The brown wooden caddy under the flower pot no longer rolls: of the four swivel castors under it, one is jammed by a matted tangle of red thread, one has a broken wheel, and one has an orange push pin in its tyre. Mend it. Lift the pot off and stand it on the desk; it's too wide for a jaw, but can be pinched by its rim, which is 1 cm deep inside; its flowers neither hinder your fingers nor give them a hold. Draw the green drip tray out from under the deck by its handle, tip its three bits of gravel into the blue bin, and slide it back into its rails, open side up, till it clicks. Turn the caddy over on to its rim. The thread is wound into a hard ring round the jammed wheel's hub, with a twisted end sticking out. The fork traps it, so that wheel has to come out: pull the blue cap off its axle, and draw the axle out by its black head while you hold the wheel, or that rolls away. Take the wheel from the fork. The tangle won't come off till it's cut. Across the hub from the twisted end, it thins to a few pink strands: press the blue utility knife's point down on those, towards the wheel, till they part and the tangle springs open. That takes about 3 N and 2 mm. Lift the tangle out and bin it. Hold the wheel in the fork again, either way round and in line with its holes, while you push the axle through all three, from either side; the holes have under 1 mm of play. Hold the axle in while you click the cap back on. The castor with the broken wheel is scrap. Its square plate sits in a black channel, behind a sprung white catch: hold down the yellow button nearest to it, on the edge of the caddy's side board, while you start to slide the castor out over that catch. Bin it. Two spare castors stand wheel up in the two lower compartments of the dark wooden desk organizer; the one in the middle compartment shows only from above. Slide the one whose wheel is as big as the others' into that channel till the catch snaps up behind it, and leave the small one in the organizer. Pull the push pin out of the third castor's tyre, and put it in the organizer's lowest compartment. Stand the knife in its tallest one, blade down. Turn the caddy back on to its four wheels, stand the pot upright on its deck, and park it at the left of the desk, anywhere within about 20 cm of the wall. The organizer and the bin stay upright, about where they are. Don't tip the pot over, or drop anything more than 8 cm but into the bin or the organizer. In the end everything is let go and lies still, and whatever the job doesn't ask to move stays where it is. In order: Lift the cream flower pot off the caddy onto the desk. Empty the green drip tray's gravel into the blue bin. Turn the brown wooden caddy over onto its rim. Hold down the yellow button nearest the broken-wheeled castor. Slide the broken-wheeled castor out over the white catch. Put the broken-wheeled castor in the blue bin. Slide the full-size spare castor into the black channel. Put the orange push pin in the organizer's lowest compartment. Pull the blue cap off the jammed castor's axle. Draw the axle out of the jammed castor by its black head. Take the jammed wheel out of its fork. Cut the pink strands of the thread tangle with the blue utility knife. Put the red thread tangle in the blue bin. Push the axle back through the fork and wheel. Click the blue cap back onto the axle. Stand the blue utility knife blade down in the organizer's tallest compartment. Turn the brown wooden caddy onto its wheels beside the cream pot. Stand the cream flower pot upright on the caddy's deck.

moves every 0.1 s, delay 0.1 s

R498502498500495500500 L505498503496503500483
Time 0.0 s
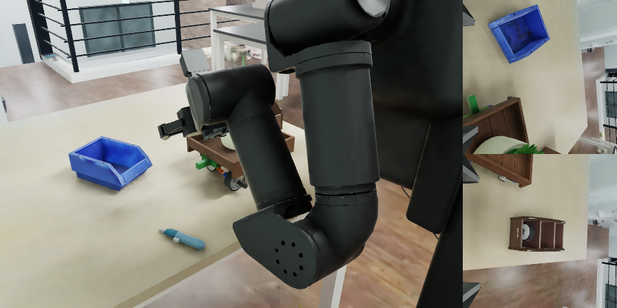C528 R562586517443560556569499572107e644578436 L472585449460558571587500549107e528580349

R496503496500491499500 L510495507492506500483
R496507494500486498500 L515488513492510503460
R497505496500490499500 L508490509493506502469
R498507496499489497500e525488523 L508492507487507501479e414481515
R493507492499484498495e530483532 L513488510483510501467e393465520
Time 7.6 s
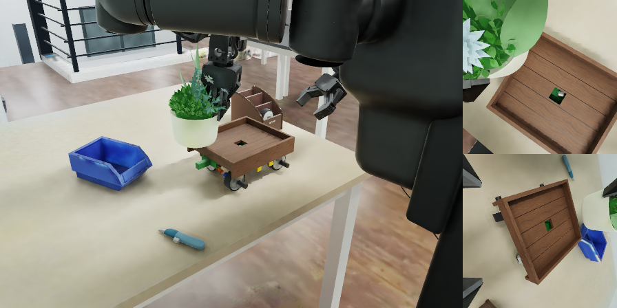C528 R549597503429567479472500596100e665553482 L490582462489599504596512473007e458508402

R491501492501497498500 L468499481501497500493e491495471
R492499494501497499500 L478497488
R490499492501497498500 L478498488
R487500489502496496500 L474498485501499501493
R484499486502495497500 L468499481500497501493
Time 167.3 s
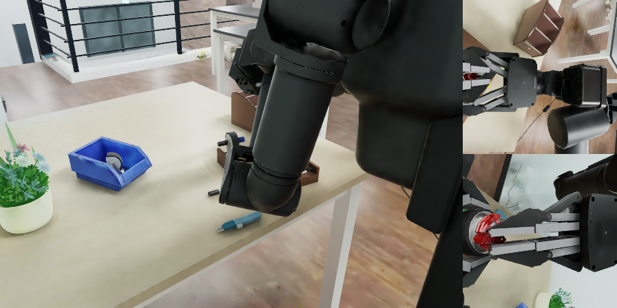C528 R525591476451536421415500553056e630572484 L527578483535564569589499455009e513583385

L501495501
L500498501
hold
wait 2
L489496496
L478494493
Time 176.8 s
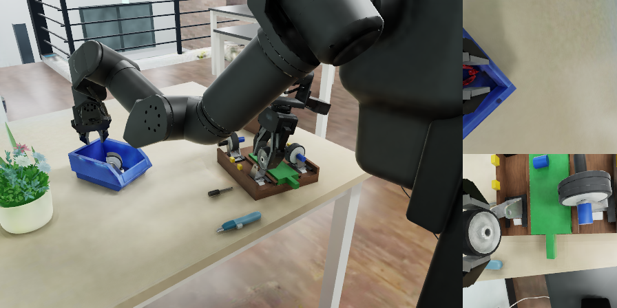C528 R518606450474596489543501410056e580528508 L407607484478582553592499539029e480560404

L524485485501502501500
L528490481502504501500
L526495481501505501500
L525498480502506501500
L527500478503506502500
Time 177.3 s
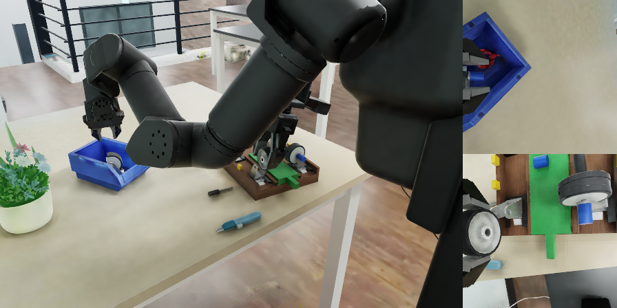C528 R518606450474596489543501410056e580528508 L418601477480580556594499533029e484567394

L527503476503506501500
L528502477503506500500
L526500477503506501500
L525501479503506501500
L515502485502504501500
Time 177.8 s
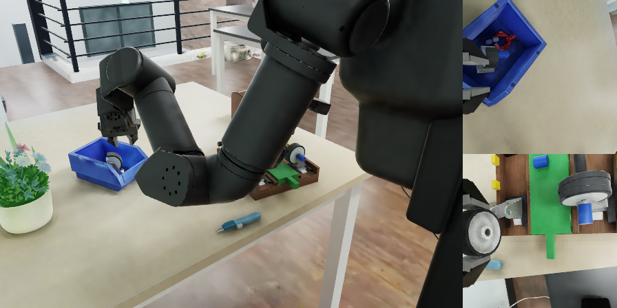C528 R518606450474596489543501410056e580528508 L432601467486577563597500523029e490575378

L512501488501503500500
L512500489502503500500
L512500489502503501500
L510501490
L508500493501502500500
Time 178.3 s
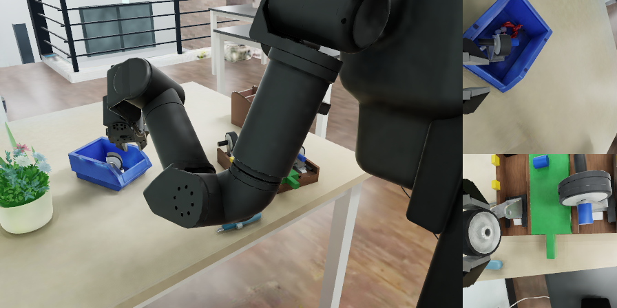C528 R518606450474596489543501410056e580528508 L438601461488575566599500517029e495577370

L506500494
L505500494
L505500495501501500500
L505500495
L505500495501502500500
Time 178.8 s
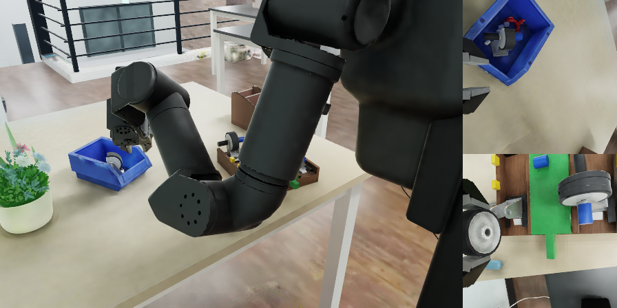C528 R518606450474596489543501410056e580528508 L441601459490574567599500515029e498578366

L503500497
L500500498
hold
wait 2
L505501499501504500500
L510502498502509499500
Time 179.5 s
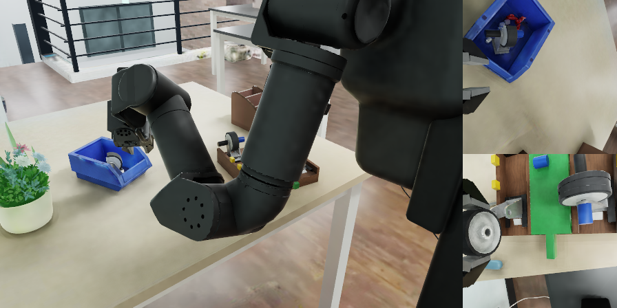C528 R518606450474596489543501410056e580528508 L443601458492573568599500512029e499578364

L515504495503513498500
L516506493504516498500
L518507492504517498500
L518508492503517498500
L518507493504517498500
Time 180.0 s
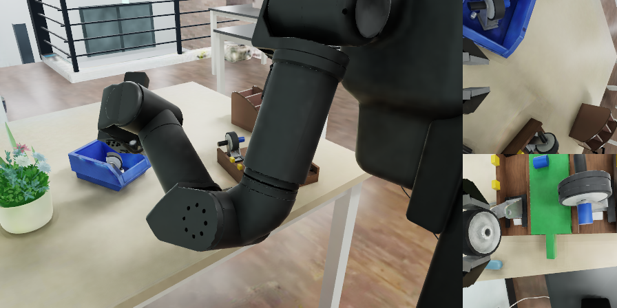C528 R518606450474596489543501410056e580528508 L453602456516567572598497481029e499576356

L518507493504517497500
L518507493504517497500
L517507494504517498500
L518507494504517498500
L520507494503517498500
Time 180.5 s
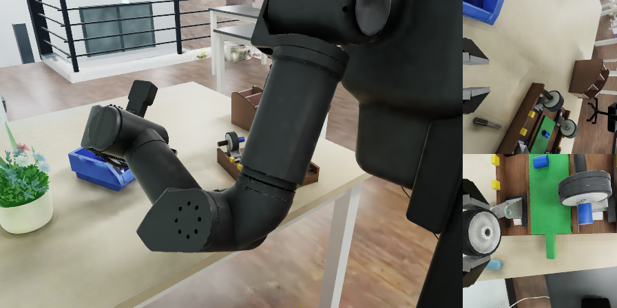C528 R518606450474596489543501410056e580528508 L463604453541560569587496451029e497574353

L519506495504518498500
L519505496504518498500
L518506496504517498500
L519505496504518498500e485493505
L519508495504517498500e484492505
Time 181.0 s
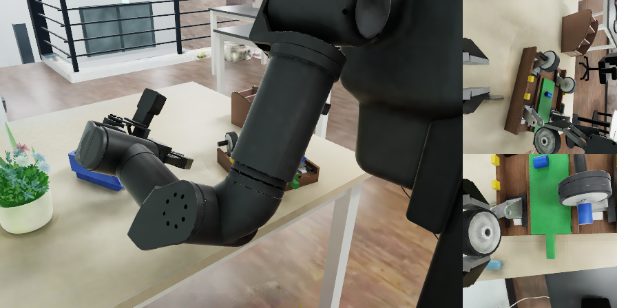C528 R518606450474596489543501410056e580528508 L472606451562554557569498428029e494573354

L517512494503516498500
L513517495502509498500
L507517497
L504516497e494495496
L504514497e492493495
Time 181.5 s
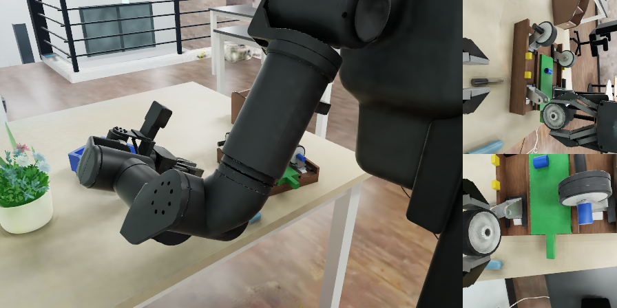C528 R518606450474596489543501410056e580528508 L479613449572549549556501417029e490571356

L503512495
L503508498
L502507498500501500500
L503508498
L503508499e495497500
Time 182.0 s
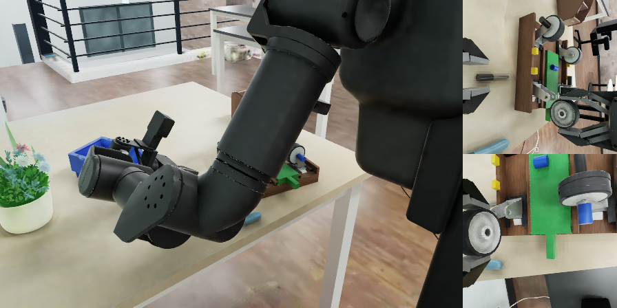C528 R518606450474596489543501410056e580528508 L480617447573550548555500416029e488570355

L502507500e494496500
L500505499
hold
hold
hold
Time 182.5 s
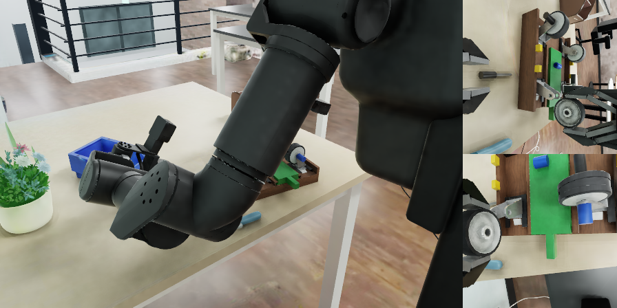C528 R518606450474596489543501410056e580528508 L480619447573550547555500416029e488569355

hold
R500501501 L502501502
R500502502500499499490 L504503502
R500502502 L504503502
R500501502500499500490 L504504502
R500501502500498500490 L504505502
R500501503 L504505503
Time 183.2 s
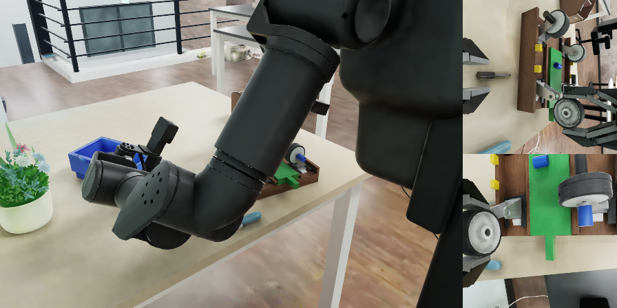C528 R518606451475596488545500411056e580528508 L481620448573550548555500416029e488570355

R500501502 L504505503
R499501503 L504504503
R499502503 L505505503
R499503503 L505505503
R500503503 L505504503
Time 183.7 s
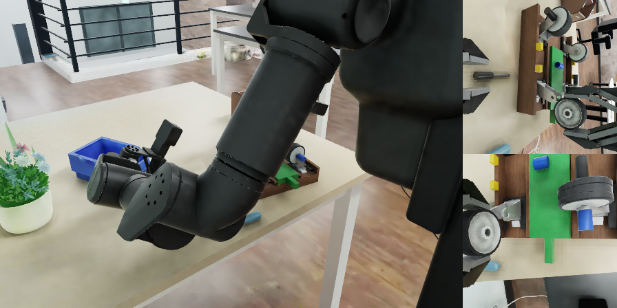C528 R518607451475596488546500411056e580528508 L483623449573550548555500416029e489571356

R500504504 L503504503
R499505505 L503504502
R499506507 L503503502
R500505505 L503502502
R500504504 L503504502
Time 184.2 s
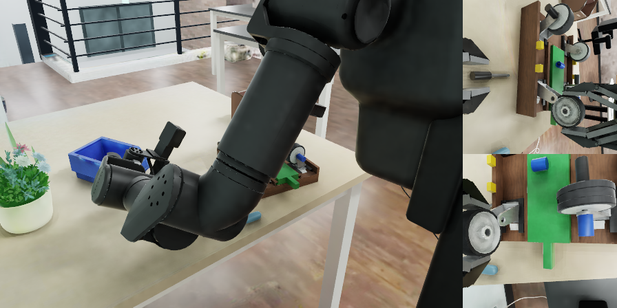C528 R517609453475596488546500411056e580529508 L485624450573550548555500416029e490572357

R500505504 L504505503
R499505505 L505505503
R499505504 L505504503
R499505504 L504504502
R500505504 L504504503
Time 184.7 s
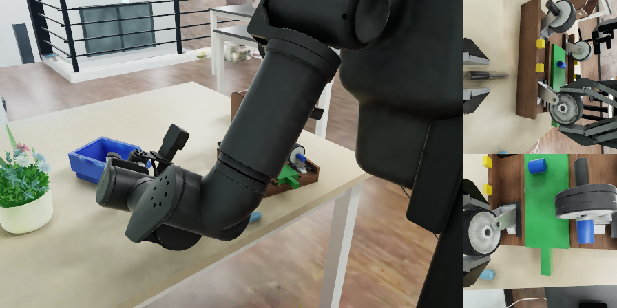C528 R516611454475596488546500411056e581530508 L487626451573550548555500416029e490572358

R499505504 L504505503
R499504504e501507498 L505505503
R499505504e501507498 L503503502
R499505504
R499505505
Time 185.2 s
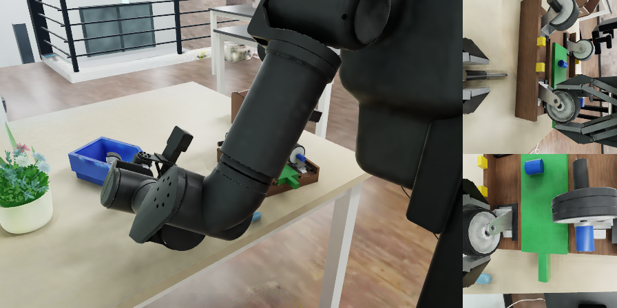C528 R516614456475596488546500411056e581532507 L488628452573550548555500416029e491573359

R499504504
R500502503 L500501500500500500471
R500501502 L500500500500500500471
L500500500500500500481
L500500500500500500488
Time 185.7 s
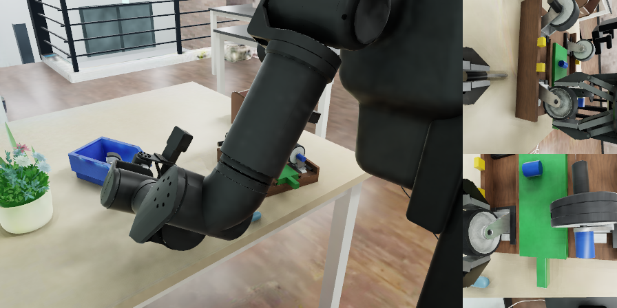C528 R515615456475596488546500411056e581532507 L488628452573550548555500416013e491573359

L500500500500500500488
L500500500500500500488
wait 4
L500487500
L500474500
L506464494501503499490
L513462489502505497490
L516476490502505497490
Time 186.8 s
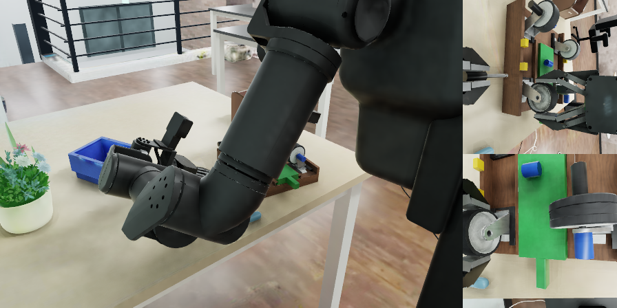C528 R515615457475596488546500411056e581532507 L490617451574548546553500415013e490571355

L514490494501504498490
L513496495501503498490
L511497497501503498490
L510498497500502498490
L508498498500502498490
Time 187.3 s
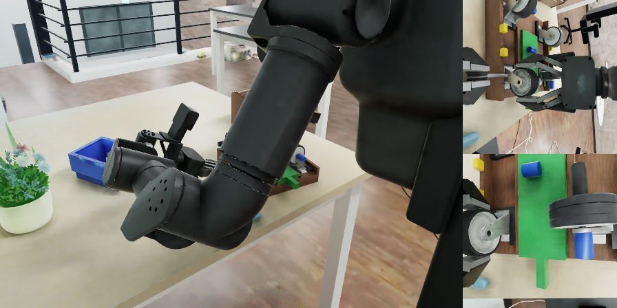C528 R515615457475596488546500411056e581532507 L496612449579545543548500412013e491570352

L508498497
L508498498501502499490e496496497
L508498498e496496497
L505499498500501499490
L503499499
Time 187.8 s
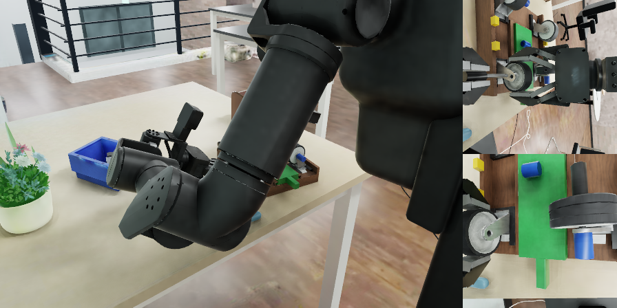C528 R515615457475596488546500411056e581532507 L499610449580543541545501411013e490570351

L501501498
L501501498
L501501499
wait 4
L503501500
L506501501
L505501501
L505501501
L505501502
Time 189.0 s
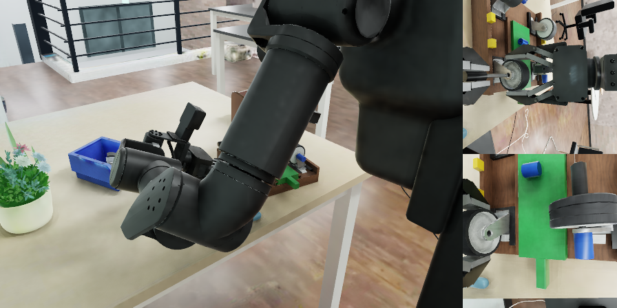C528 R515615457475596488546500411056e581532507 L501611449581542541545500411013e491570351

L504500501
L504500501
L505501502
L506501503
L507500503
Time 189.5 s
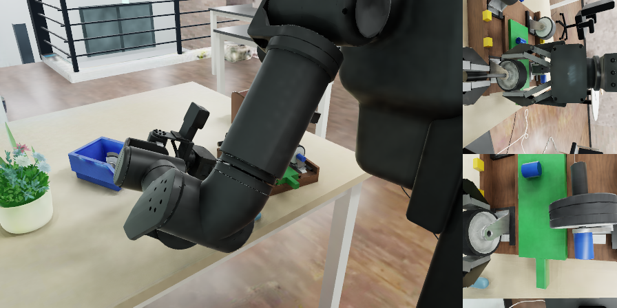C528 R515615457475596488546500411056e581532507 L503611450581542541545500411013e491570351

L506500503
L506500502
L507500503
L507500503
L507500503
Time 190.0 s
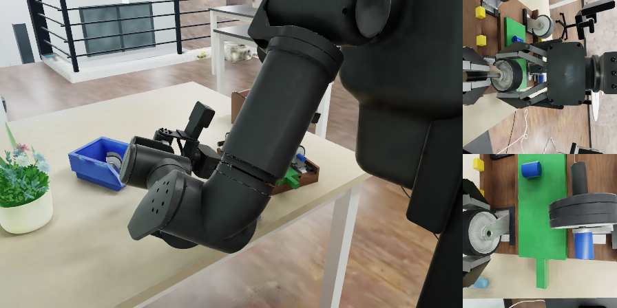C528 R515615457475596488546500411056e581532507 L506611451581542541545500411013e492571351

L507500502
L507500503
L507500503
L508500503
L508500503
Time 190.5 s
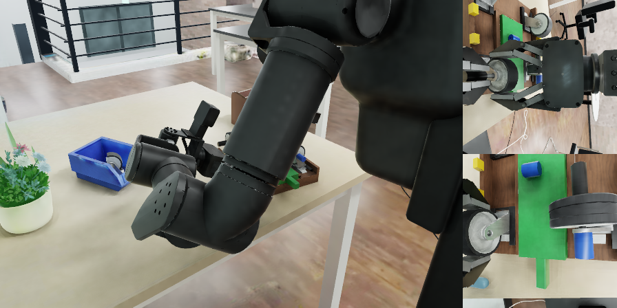C528 R515615457476596488546500411056e581532507 L508611452581542541546500411013e493571352

L509501503
L510501504
L508500503
L505500501
L503501500
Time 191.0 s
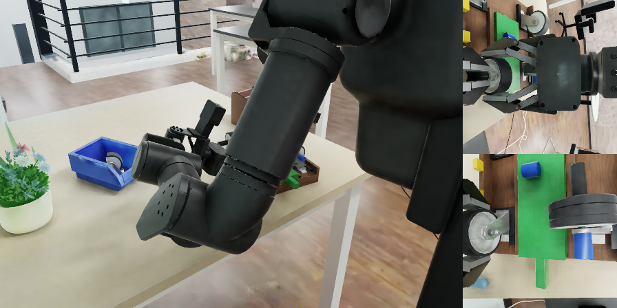C528 R516615457476596488546500411056e581532507 L511611454581542541546500411013e494572352

L502501500
L502500500
L502500500
L502501500
L502501500
L502500500
R500500500501499500515 L502500500
R500500500501499500515 L502501500
R500500499500500500513 L502501500
hold
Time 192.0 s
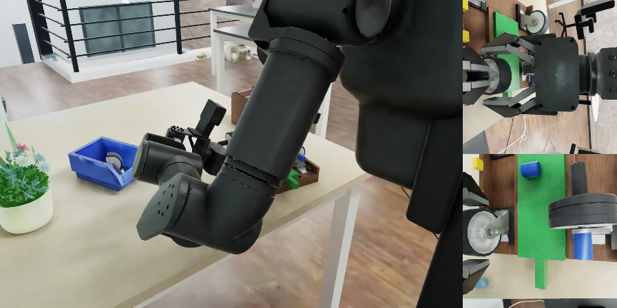C528 R516615457476596488546501411068e581532507 L511611454581542541546500411013e494572352

hold
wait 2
R503487502 L501501499
R506474503
R506467505
R506467505
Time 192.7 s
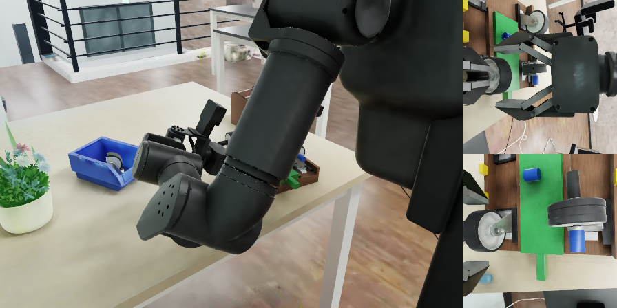C528 R517609457476596488545500411069e583530509 L511611454581542541545500411013e494572352

R503480504495521498481
R500493502490543495481
R501503503487552493486
R503504501486552493500
R504502498486552493500
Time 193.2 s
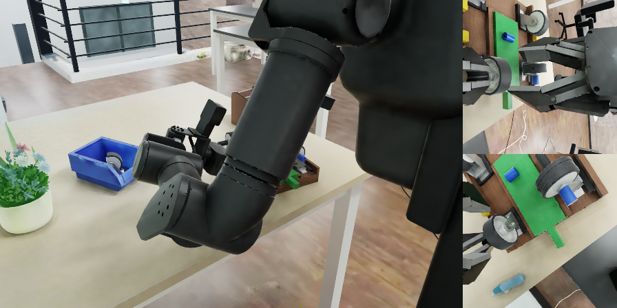C528 R518602459475596489487486402051e592533512 L511611454581542541545500411013e494572352

R504501496486551493500
R504501495485551494500
R504501495485551494500
R504501494485551494500
R502500493486551495500
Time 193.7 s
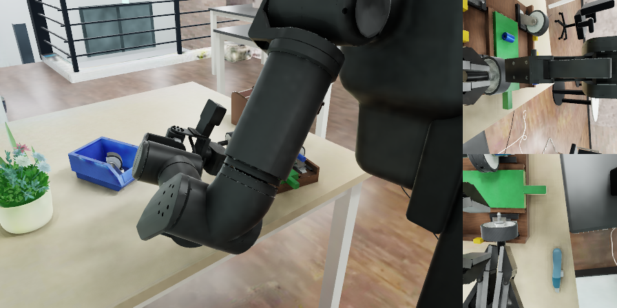C528 R518602460476597490412474461051e605549507 L511611454581542541545500411013e494572352

R502499491485551495500
R501499491485551495500
R500499492485550495500
R500500492485550495500
R502501501489532498495e488507488
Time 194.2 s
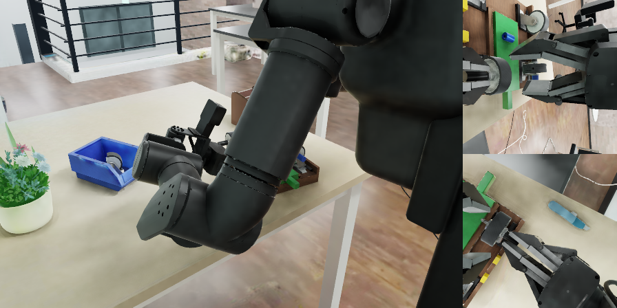C528 R519602459476596489418486555051e603564494 L511611454581542541545500411013e494572352

R502501510493514503495
R506501523493511506487
R510501526490512508490
R511501529489513508485
R512502529489513508490
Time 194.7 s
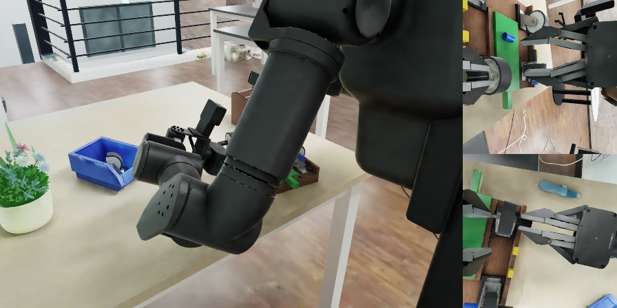C528 R521603467465592482439492579037e610570487 L511611454581542541545500411013e494572352

R508501518494508505494
R507501516495508504500
R505499516494508505500
R506500518494508505500
R504500511497505503500
